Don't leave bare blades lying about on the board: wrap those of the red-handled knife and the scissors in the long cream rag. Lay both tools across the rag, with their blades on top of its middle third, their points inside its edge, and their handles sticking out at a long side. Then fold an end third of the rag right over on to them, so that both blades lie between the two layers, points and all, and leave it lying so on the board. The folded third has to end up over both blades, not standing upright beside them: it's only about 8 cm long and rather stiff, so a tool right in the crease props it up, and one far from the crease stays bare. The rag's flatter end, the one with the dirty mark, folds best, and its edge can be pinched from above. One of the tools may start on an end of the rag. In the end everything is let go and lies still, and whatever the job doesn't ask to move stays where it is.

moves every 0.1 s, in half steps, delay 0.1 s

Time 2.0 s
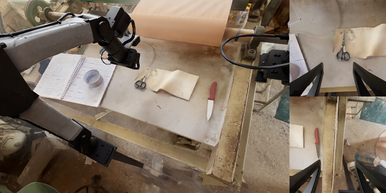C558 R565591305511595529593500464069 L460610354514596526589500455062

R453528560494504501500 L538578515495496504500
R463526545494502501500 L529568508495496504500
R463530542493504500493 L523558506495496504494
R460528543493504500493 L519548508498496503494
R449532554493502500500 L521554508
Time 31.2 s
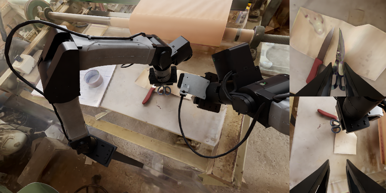C558 R517607311462577552534460585035 L492628339498596529600504495026

L492530497
L491526496
L491520496
L491514496
L491514496
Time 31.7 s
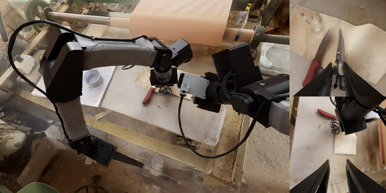C558 R517607311462577552534460585035 L493630339498596529600503496026

L489514495
L491510496
L495506497
hold
hold
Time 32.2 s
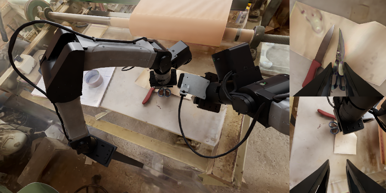C558 R517607311462577552534460585035 L492631339497596530600504496026

hold
hold
L498500499500500500517
L500500500500500500517
L500500500498500499511
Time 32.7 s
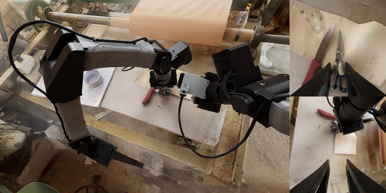C558 R517607311462577552534460585035 L492632339497595530600504496037

hold
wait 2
L503490502
L505482503
L508476506
L513468507
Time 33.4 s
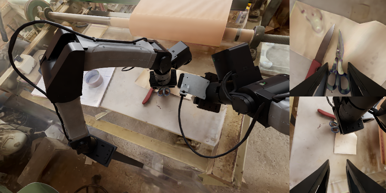C558 R517608311462577552534460585035 L492631339497596529600505496042

L511452505
L506442502
L483454490497514498500
L464466479496526495500
L444482465497540490500
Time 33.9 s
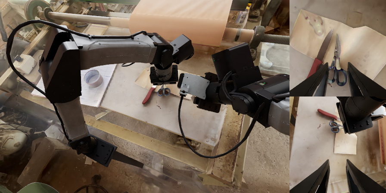C558 R517608311462577552534460585035 L492626339497596529600505494042

L440490467496548485500
L470488483500538483500
L484490491501538481500
L493492493502538480500
L482496487500536483500
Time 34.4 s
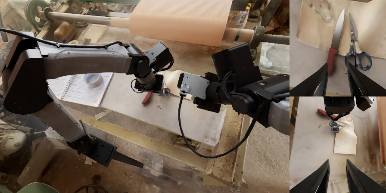C558 R517608311462577552534460585035 L479628332505597525596502472042

L490490493502528484500
L500486497502526484500
L502486497502524484500
L498488496500520486500
L498486496502518487500
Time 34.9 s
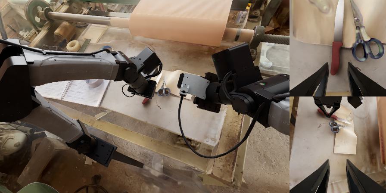C558 R517608311462577552534460585035 L474630329512597522591498458042

L500486497502516487500
L500486497502516487500
L498488499502516487500
L503486500502512487500
L506484502501510488500
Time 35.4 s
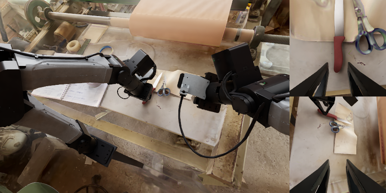C558 R517608311462577552534460585035 L471631327515597520587496452042

L512482504503506490500
L513482507503504490500
L513482507503504490500
L511482505503504490500
L509484504503502492500
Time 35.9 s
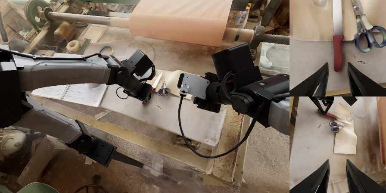C558 R517608311462577552534460585035 L471631327518596520586494449042

L508490503502502494500
L503498502
hold
hold
hold
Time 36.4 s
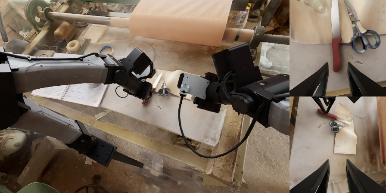C558 R517608311462577552534460585035 L472629328521596521585492448042

hold
L498514499
L498524499
L498532499
L500526500
L502526501
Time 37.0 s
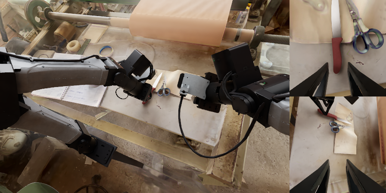C558 R517608311462577552534460585035 L472631328522595521585492448042

L502526501
L500530500
L498532499498498503500
L500530500
L501526498
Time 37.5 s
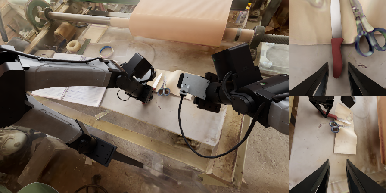C558 R517608311462577552534460585035 L472634328522595521585492448042

L501520498
L500516497
L498512496498498503495
L498514496498498503495
L496512495498498503490
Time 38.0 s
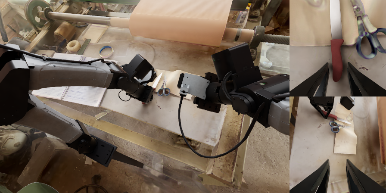C558 R517608311462577552534460585035 L472636328522595521585492448039

L498508496498498503490
L498502499499498502490
L500500500500500500490
L500500500500500500490
L500500500500500500490
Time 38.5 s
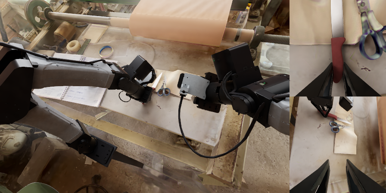C558 R517608311462577552534460585035 L472637328521596521586492449023

L500500500500500500495
L500500500500500500495
L500500500500500500495
L500500500500500500505
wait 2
L504496498500500497500
L509492494501498496500
L513494492501498491500
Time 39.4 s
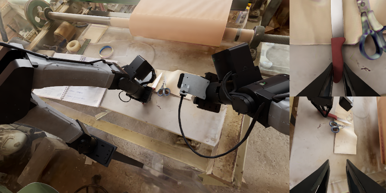C558 R517608311462577552534460585035 L472637328521596521586492450022

L517496490503496490500
L514496490501498491500
L509496491502500494500
L505496493
L503496492
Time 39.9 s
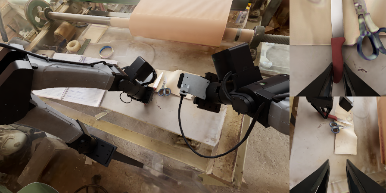C558 R517608311462577552534460585035 L474637328523595522587490451022

L503496492
L503496492
L502496494
L501498496
hold
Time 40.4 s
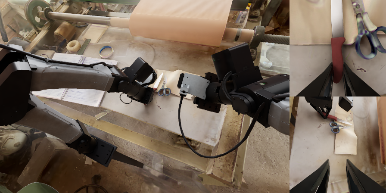C558 R517608311462577552534460585035 L474637327524594523586490451022

hold
hold
hold
L500498500500500500517
L500498500500500500517
L500498500500500500511
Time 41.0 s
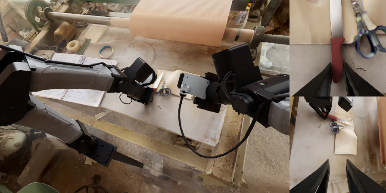C558 R517608311462577552534460585035 L474637327525594522586489451033

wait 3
L502492504
L504484505
L507476507
L513468512
L517448514
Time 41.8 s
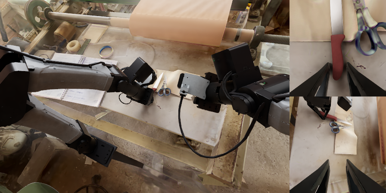C558 R517608311462577552534460585035 L473636326523595521586490451038

L516434516
L504438540507502497500
L491450565510504500500
L480468576509506504500
L473482586511508505495
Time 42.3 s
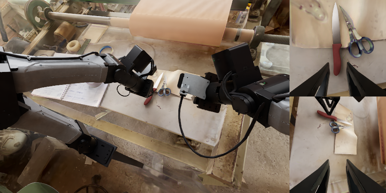C558 R517608311462577552534460585035 L474627331525594524586489451038

L476494589511512505495
L477504591511514505493
L489504571510514503500
L496502571513514499494
L500500572514514498495
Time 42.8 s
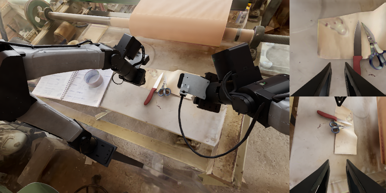C558 R517608311462577552534460585035 L467626345521594527586495448029

L499502578514512498500
L499502573513510499500
L505504562513510499500
L508504555511510498500
L507504549510508497500
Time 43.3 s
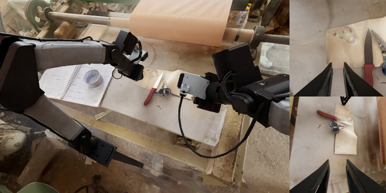C558 R517608311462577552534460585035 L465628354522593529583498444026

L506504546510506497500
L506502546510504497500
L507502545510504497500
L507502545510504497500
L507502542510504497500
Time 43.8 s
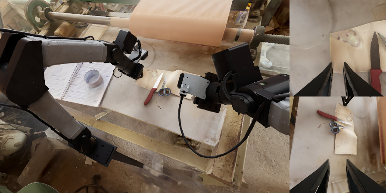C558 R517608311462577552534460585035 L464630357522593530582500442026

L507500535508502496500
L507498532508502496500
L509496529506502495500
L507496527505502496500
L507498525505502496500
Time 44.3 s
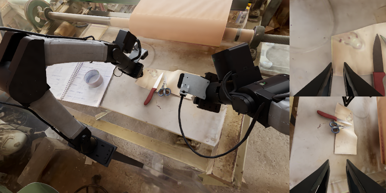C558 R517608311462577552534460585035 L464631359522592532581500442026

L507498525505500496500
L507498522
L504496515
L503496510
hold
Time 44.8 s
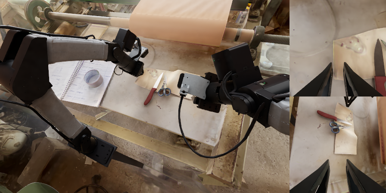C558 R517608311462577552534460585035 L465630362524591533581500442026

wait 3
L500512500
L499522502
L499526502
L498522499
L498520496
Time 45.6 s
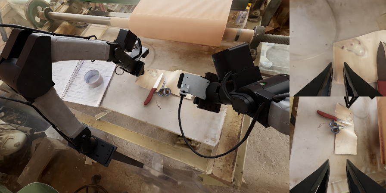C558 R517608311462577552534460585035 L465632363524591534581500442026

L495524494
L493528493
L493532490
L491532489
L492526487
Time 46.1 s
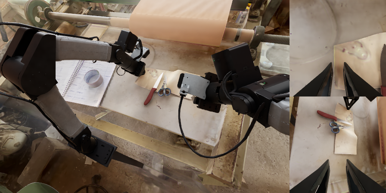C558 R517608311462577552534460585035 L466634365525590535581500442026

L490520486
L490516486
L490516486
L490516486
L489516485
